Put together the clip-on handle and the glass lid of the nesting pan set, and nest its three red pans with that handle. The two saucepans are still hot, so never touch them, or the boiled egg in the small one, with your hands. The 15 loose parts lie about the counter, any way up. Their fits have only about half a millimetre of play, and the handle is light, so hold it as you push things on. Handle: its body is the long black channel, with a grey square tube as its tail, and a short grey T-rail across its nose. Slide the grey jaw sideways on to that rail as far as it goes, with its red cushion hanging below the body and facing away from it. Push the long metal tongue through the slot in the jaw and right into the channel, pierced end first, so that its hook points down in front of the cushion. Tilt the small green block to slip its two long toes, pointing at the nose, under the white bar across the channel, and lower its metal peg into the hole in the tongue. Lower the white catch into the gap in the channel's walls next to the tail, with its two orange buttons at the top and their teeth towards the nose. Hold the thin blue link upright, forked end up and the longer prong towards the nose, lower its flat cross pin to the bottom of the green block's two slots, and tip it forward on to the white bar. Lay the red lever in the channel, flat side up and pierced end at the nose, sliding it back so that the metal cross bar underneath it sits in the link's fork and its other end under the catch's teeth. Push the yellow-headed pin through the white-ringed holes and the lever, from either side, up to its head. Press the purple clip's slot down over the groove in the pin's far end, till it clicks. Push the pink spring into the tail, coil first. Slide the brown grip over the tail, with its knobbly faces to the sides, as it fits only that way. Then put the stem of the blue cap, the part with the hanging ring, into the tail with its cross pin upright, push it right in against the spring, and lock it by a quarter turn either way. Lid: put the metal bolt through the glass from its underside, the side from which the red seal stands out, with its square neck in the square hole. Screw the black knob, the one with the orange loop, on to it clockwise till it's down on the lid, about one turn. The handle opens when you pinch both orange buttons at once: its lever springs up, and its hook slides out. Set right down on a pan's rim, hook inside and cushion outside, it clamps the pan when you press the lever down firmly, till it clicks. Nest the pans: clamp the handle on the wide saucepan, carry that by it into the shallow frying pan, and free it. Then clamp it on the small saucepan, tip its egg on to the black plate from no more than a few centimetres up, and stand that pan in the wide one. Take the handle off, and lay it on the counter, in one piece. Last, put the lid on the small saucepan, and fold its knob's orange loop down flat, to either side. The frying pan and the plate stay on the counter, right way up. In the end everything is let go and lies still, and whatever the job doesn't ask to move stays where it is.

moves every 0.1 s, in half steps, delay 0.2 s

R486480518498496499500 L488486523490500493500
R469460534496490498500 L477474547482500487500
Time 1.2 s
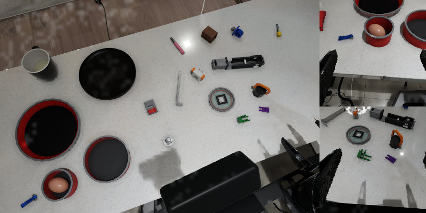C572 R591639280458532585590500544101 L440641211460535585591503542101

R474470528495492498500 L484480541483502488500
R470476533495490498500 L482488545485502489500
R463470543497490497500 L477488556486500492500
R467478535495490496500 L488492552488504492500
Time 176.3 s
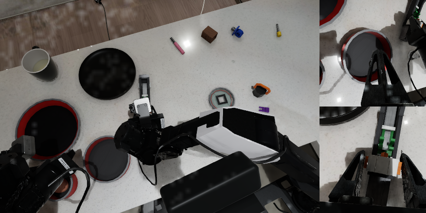C572 R488670304485558580598501518043 L447640266516575564583454533000

R504498502
R504498502501502498490
hold
R499498502501498503490
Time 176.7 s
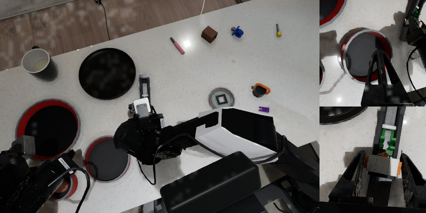C572 R488670304486558580598499518043 L447640266516575564583454533000

R499498502501498507490
R500500500499500506490
hold
R498502499501500498490
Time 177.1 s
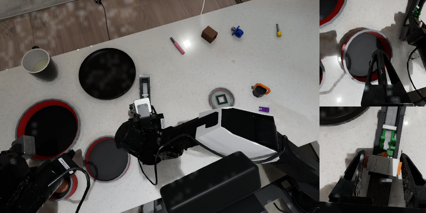C572 R488670305484558580598502518043 L447640266516575564583454533000

R499506502
R500512500500500496490
R502514501
R502520501
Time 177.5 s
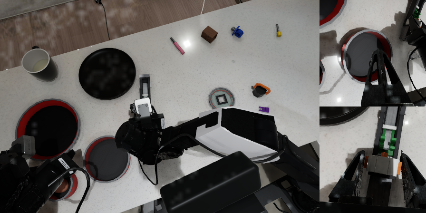C572 R488670305485558580598502518043 L447640266516575564583454533000

R501524503
R502522501
R504522500
R504520500
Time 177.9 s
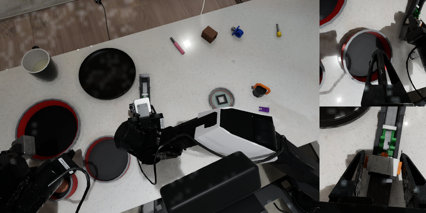C572 R488670305485556581599503516043 L447640266516575564583454533000

R505520498
R505518498
R505518498
R505516498
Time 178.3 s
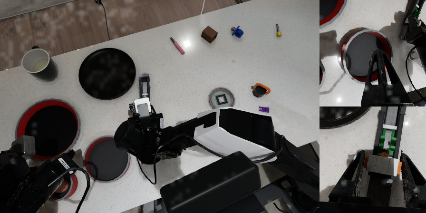C572 R487671305485557581599503516043 L447640266516575564583454533000

R505516498
R505514498
R504510500
R504506502497500497490
R504502502496500498490
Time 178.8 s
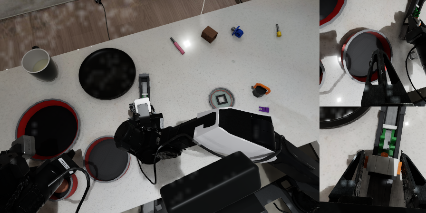C572 R487671305485557581599503516043 L447640266516575564583454533000

R503498503496502498490
R505496504
R503496503498502499490
R503496503
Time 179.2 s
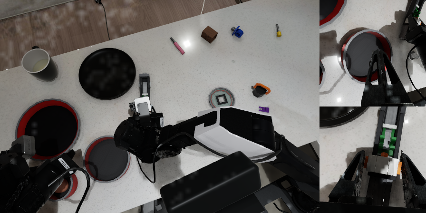C572 R488672306486559580599501516043 L447640266516575564583454533000

R504498502498500499490
R500496500
R496496498
R494496499
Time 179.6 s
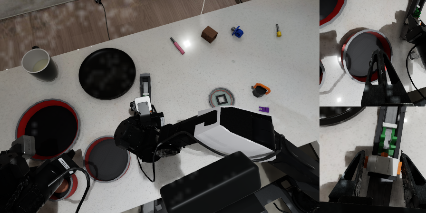C572 R489672306486559579599501516043 L447640266516575564583454533000

R492496499500502500490
R491496496
R491496496500500500490
R495498498
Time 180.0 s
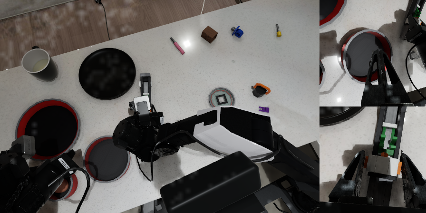C572 R488672306488560579599499515043 L447640266516575564583454533000

R500498500500498504490
R500498500499498506490
R503498499499498508490
R503498499499498506490
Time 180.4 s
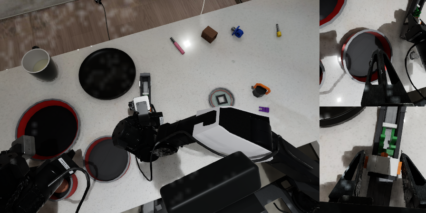C572 R488672306487559580599501515043 L447640266516575564583454533000

R503498499
R499498497
R495498496499500497490
R497504497
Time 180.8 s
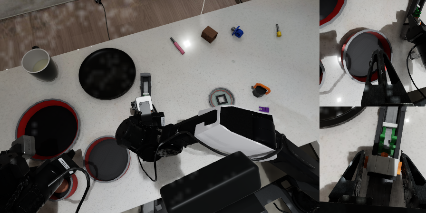C572 R489672306485559580599504516043 L447640266516575564583454533000

R496510498
R498512499501500498490
R499512497
R499512497
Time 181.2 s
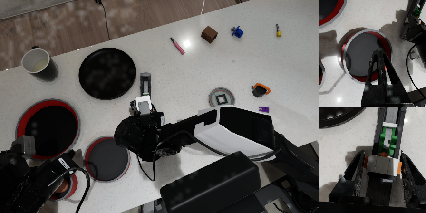C572 R488672306486559580599503515043 L447640266516575564583454533000

R502512496
R502512496
R502512496
R502512496
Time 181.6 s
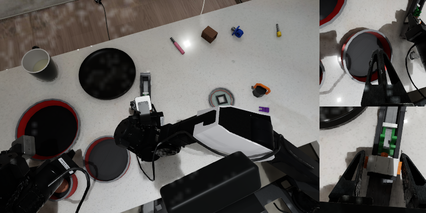C572 R488672307486558580599503515043 L447640266516575564583454533000

R502512496
R502512496
R501506498499498497522
R500498500500500500522
R500498500500500500519
R493486501
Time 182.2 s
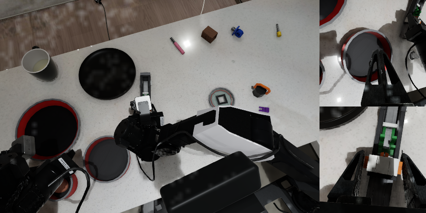C572 R489674307487559580599501515060 L447640266516575564583454533000

R494472489502500505500
R495464478501500507500
R493466481501500507500
R491468487501500507500
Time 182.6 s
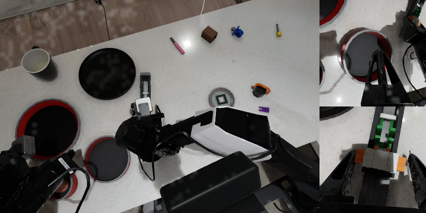C572 R490675305488560579599499515063 L447640266516575564583454533000

R491476496501502507500
R490476498503502508500
R490476498503500508500
R490476498503500508500
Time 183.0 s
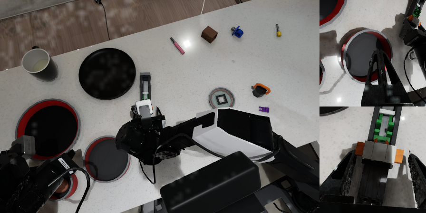C572 R490674304488560579599499516063 L447640266516575564583454533000

R492480499
R496490498
R498494499
hold
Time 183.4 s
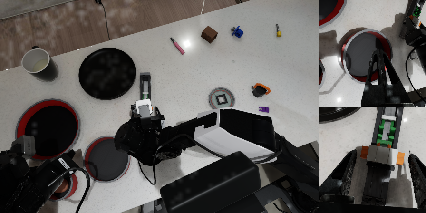C572 R489672304486559580599502515063 L447640266516575564583454533000

hold
hold
hold
hold
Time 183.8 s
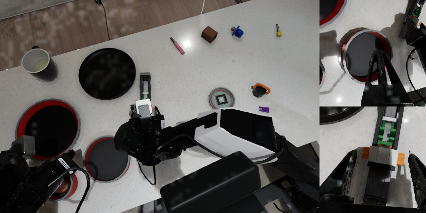C572 R489671304486559580599503515063 L447640266516575564583454533000

R500490489 L482508487488492492528
R501482478 L462516476477484488528
R500476471 L451520472472476485520
R502474470 L451522472472476485500
R501482483 L454522471472476485500
R498490495 L452522470472476483500
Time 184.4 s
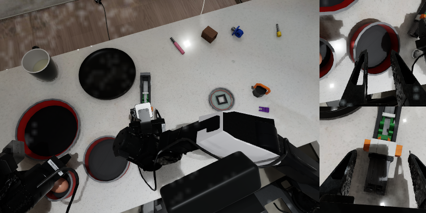C572 R490668299487559580599501516063 L440644260516584552573454551027

L454522471475476482500
L453522472475474482500
L456522471475472482500
L456520471478472481500
